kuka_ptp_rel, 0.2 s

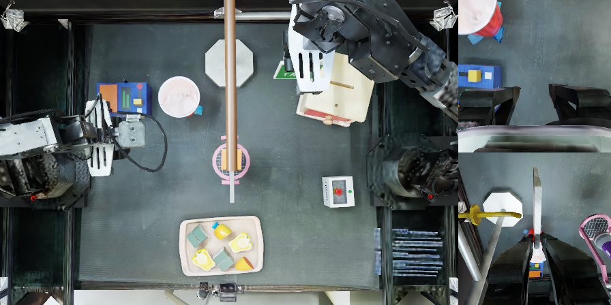R joints -31 10 -27 2 105 149, 199 -112 315, -1 4 -100, -100 -2 1, 5. L joints 19 -29 45 -3 58 16, 75 236 152, 2 -26 -97, -100 -7 0, 32. Camera 19 -3 861, 4 0 -100, 0 -100 0

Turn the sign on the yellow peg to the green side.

R: PTP_REL {A1 -0.29, A2 0.23, A3 -0.15, A4 -0.53, A5 -0.40, A6 -0.50}
R: GRIP(0.0)
L: GRIP(31.1)
